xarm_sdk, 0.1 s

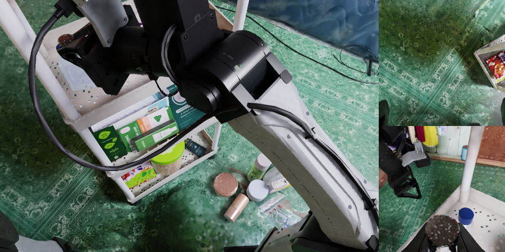R 258 118 662, 37 89 -27, 92 -38 0, 22. L 269 395 489, 46 -1 -89, 2 -100 2, 98. Camera -35 -34 945, 49 -2 -87, -4 -100 0
right.set_servo_cartesian([258.0, 117.6, 662.3, -179.3, -74.2, 66.9])
right.set_gripper_position(193)
left.set_servo_cartesian([269.5, 395.2, 488.9, 178.8, -27.3, 1.5])
left.set_gripper_position(849)

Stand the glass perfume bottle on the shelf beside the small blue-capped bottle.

right.set_servo_cartesian([257.0, 114.7, 661.5, -179.0, -74.7, 65.6])
right.set_gripper_position(148)
left.set_servo_cartesian([269.5, 395.2, 489.1, 178.8, -27.3, 1.5])
left.set_gripper_position(850)
